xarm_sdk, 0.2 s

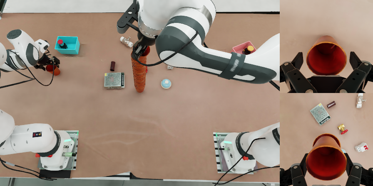R 343 35 474, 13 20 -97, 85 -53 0, 68. L 476 636 63, 1 0 -100, 24 -97 0, 88. Camera -39 29 1061, 32 2 -95, 1 -100 -1
right.set_servo_cartesian([343.2, 34.6, 474.2, 179.9, -13.8, 57.8])
right.set_gripper_position(656)
left.set_servo_cartesian([475.6, 635.7, 63.3, 179.8, -0.6, 14.1])
left.set_gripper_position(848)

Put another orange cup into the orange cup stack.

right.set_servo_cartesian([346.6, 41.8, 465.7, 180.4, -9.3, 58.2])
right.set_gripper_position(271)
left.set_gripper_position(849)
